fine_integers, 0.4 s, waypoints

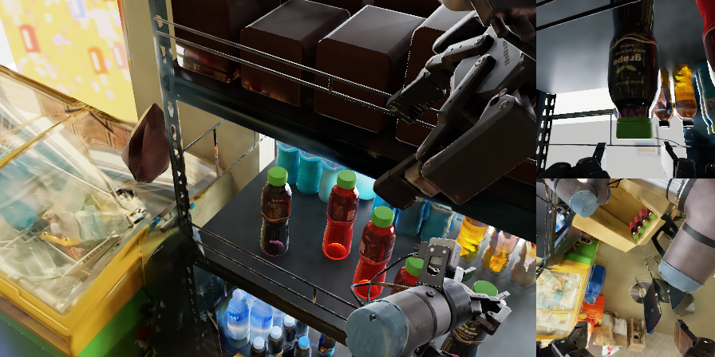R 255 -17 739, 49 34 -80, -61 79 -4, 88. L 322 -418 245, 0 -93 -36, 100 -1 3, 59. Camera 65 233 965, 61 -47 -63, -61 -79 0
25527,-1706,73905,-8212,23781,2230,8759,32219,-41779,24465,14917,14455,-9948,5907

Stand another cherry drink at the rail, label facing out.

25527,-1706,73909,-8217,23780,2231,8760,46697,-45325,25426,13625,15227,-9081,5891
